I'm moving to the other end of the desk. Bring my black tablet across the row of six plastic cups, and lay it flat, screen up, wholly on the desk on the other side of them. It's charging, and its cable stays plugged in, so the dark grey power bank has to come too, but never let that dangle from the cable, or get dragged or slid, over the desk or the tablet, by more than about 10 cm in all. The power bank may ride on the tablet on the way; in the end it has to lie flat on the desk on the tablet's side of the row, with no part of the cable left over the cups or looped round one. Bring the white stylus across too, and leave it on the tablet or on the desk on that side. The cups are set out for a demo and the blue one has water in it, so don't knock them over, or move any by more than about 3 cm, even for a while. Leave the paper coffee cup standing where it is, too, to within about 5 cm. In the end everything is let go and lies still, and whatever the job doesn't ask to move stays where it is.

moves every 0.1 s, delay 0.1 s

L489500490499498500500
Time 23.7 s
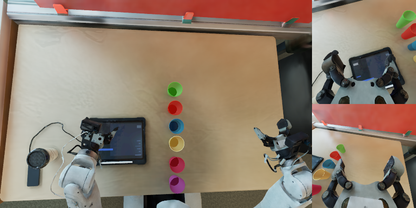C581 R635675255472526592596501529121e631702136 L464703255520558579597502474120e468695133

L479500480497496500500
L464500467495493501495
L456499460494491501495
L451500456494490501493
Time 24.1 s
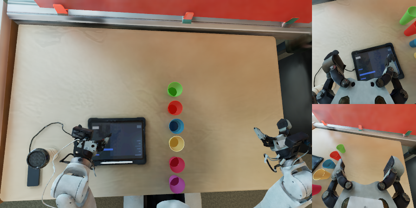C581 R635675255472526592596501529121e631702136 L455703245515562577598500480118e466694127

L450500455494491501500
L449501454493491501494e483482464
L448501454493490501500e481478463
L447503454493490502495
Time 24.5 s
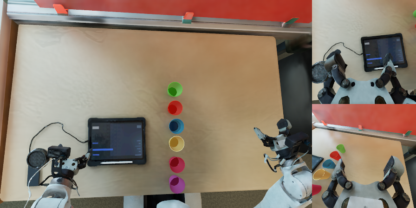C581 R635675255472526592596501529121e631702136 L436703226506568573600499493110e462689114

L447504455493490501500
L446506457493491500494e485477474
L444507459493491501495e482473474
L442511459492491501494
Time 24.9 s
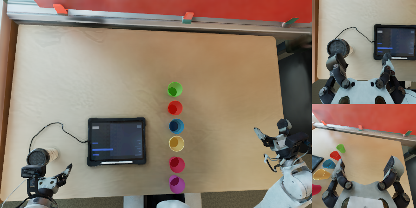C581 R635675255472526592596501529121e631702136 L416704208497575567600499506104e458681104

L444512462494492500500
L442514466494492500494e483480492
L441516469494493500500e479478496
L441523473494494500494
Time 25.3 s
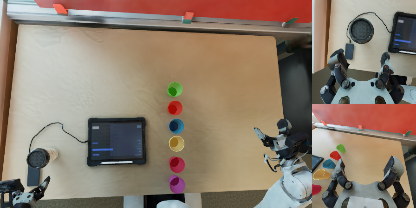C581 R635675255472526592596501529121e631702136 L393709193490580559599500516097e451674100

L442528478495494499500
L458542488497496499500
L473555495498497499500
L491561500498498498500
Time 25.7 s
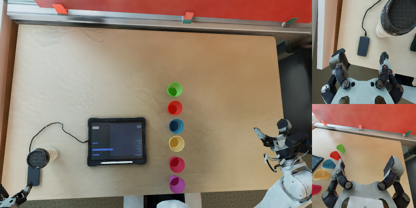C581 R635675255472526592596501529121e631702136 L372723185486583554597502523092e444671104

L500558505e498507514
L505544506e497503510
L504533501
L501516502
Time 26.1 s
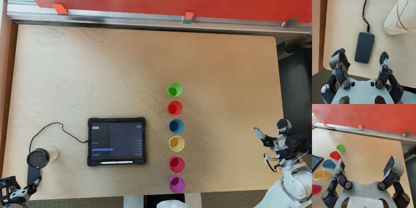C581 R635675255472526592596501529121e631702136 L371743186486584553597501524092e444673109

L501505501
hold
hold
L500503501
L500506501
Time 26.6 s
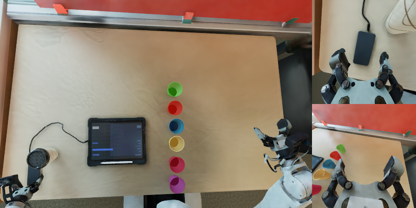C581 R635675255472526592596501529121e631702136 L372746187486584553597501524092e444674111

L501505500
L500505500
L500507500e495495500
L500506500e495493499
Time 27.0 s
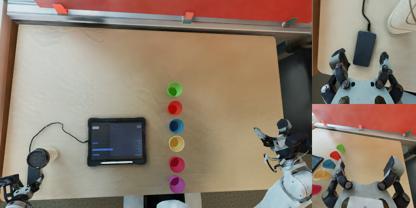C581 R635675255472526592596501529121e631702136 L371747187486584553597501524092e443674111

L500507496
L500508497
L500506498
L500505500
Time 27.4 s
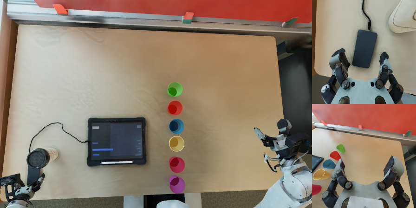C581 R635675255472526592596501529121e631702136 L371750186487584553597501524092e442673111

L500506500
L500505500e496495500
L500506500500500500495e495495501
L500508497499501500495
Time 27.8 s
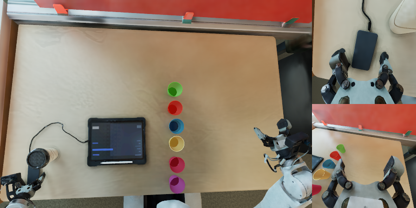C581 R635675255472526592596501529121e631702136 L371751187486583554597500524091e441672112

L500507496
L502510495
L502512495
L500500500500500500500
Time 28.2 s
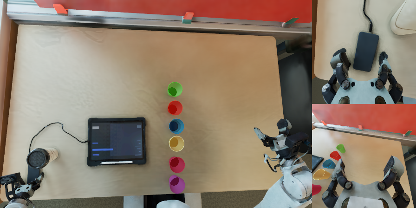C581 R635675255472526592596501529121e631702136 L370751188486582555597501523088e440672113

L500500500
hold
L500498502
hold
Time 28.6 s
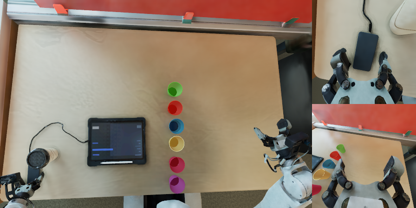C581 R635675255472526592596501529121e631702136 L370751188486583554597501523088e440671112

hold
L500497499500500500472
L501496498499500499472
L501498498499500499462
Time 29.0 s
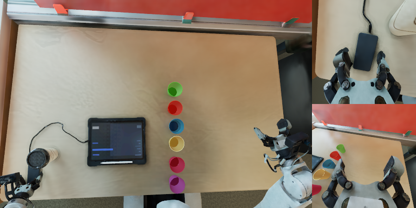C581 R635675255472526592596501529121e631702136 L370750188486583554597501523077e440671112

L500500499500500500475
L500500499500500500477
L500500499500500500477
L500500499500500500477
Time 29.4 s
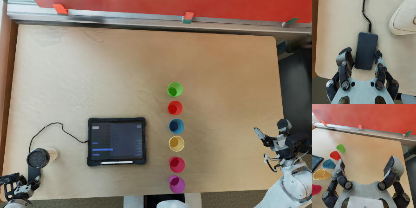C581 R635675255472526592596501529121e631702136 L370750188487583554597500523062e440671112

L494487503
L488475506
L480457514
L477449519
L481446532
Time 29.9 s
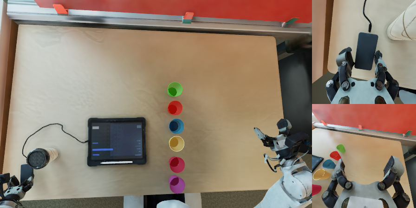C581 R635675255472526592596501529121e631702136 L367741189488584553597499524062e437668113

L487449541e481479522
L494454550e482480527
L498459552
R493504499498499500500 L505462553
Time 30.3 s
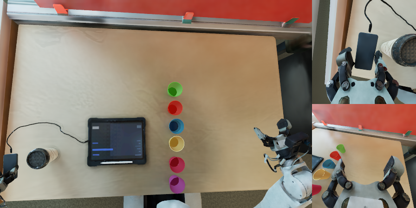C581 R635675255472526592596501529121e631702136 L360718207487583554597500524062e429659123

R485508498496498500500 L510462555
R478510497495497499491 L525469551
R475512496494497499491 L537475546
R470515495493496500488 L553488536
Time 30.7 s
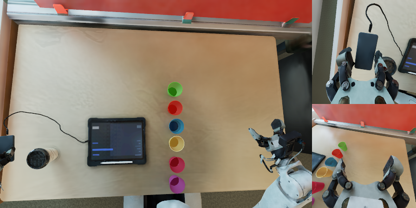C581 R629678254470532590595502531115e631702136 L366705228486584553597500525062e425654133

R466517494492495500493 L560495528
R464518494492495499489 L565505517
R463518494492495499492 L566509512
R462518493491495500489 L567512506e511521492
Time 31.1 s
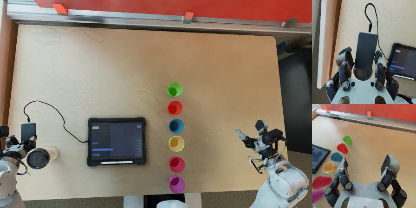C581 R616685252465542584593504537102e629702135 L390703239486583554597500525062e427659132

R462518494491495500493e510498502 L568513503e511520493
R462516495492495499489e514497504 L568515499
R463517494492494498492 L567516495
R462517494491494499489 L566519489
